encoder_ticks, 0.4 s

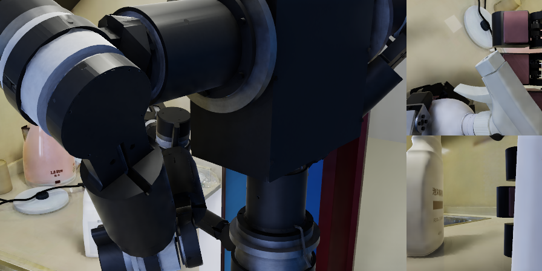R joints 124 -115 -111 13 42 -73 66, 532 -38 111, 61 26 75, 72 22 -66, 12, tips -22 94 158, -25 110 139, -34 128 114, -30 150 91. L joints 69 117 122 68 104 -10 103, 533 -94 230, 22 -86 -45, -97 -25 0, 13, tips -20 -99 156, -24 -127 145, -39 -130 108, -40 -146 81. Torso joints 30. Base. Camera -520 814 757, 64 -69 -34, -73 -68 0
3461,740,782,2196,2531,1217,2803,12,-22,94,158,-25,110,139,-34,128,114,-30,150,91,2834,3384,3439,2825,3232,1934,3222,13,-20,-99,156,-24,-127,145,-39,-130,108,-40,-146,81,30,0,0,2048

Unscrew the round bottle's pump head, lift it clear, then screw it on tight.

3462,738,776,2199,2536,1215,2804,11,-22,94,158,-25,110,139,-33,129,115,-29,150,91,2843,3394,3424,2831,3225,1945,3248,12,-20,-99,156,-25,-128,146,-39,-129,108,-40,-146,81,30,0,0,2048
